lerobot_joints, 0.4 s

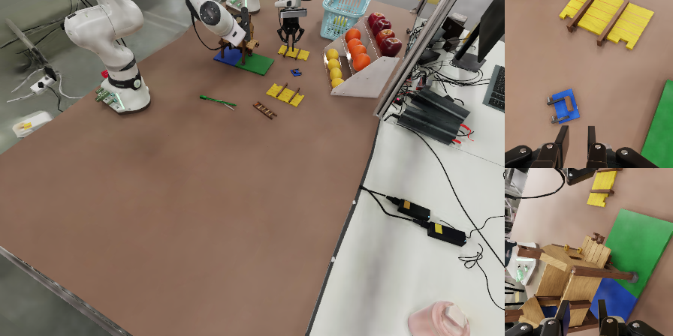R joints -19 -19 58 -151 93 121 -59, 272 -116 208, -17 77 -62, 44 -50 -75, 30. L joints -31 22 -11 -133 5 180 18, 465 99 106, 29 -34 -89, -87 -48 -10, 23. Camera 861 -1141 862, -23 53 -82, 88 47 6
{"right_j1.pos": -19.3, "right_j2.pos": -18.9, "right_j3.pos": 58.2, "right_j4.pos": -151.4, "right_j5.pos": 92.6, "right_j6.pos": 121.3, "right_j7.pos": -59.2, "right_grip.pos": 33, "left_j1.pos": -30.6, "left_j2.pos": 21.7, "left_j3.pos": -11.4, "left_j4.pos": -132.6, "left_j5.pos": 4.8, "left_j6.pos": 179.5, "left_j7.pos": 18.0, "left_grip.pos": 26}

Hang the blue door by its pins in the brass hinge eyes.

{"right_j1.pos": -21.6, "right_j2.pos": -14.3, "right_j3.pos": 57.3, "right_j4.pos": -148.0, "right_j5.pos": 88.4, "right_j6.pos": 120.9, "right_j7.pos": -82.7, "right_grip.pos": 33, "left_j1.pos": -42.5, "left_j2.pos": 27.2, "left_j3.pos": -1.1, "left_j4.pos": -134.8, "left_j5.pos": -3.7, "left_j6.pos": 196.1, "left_j7.pos": 4.8, "left_grip.pos": 26}
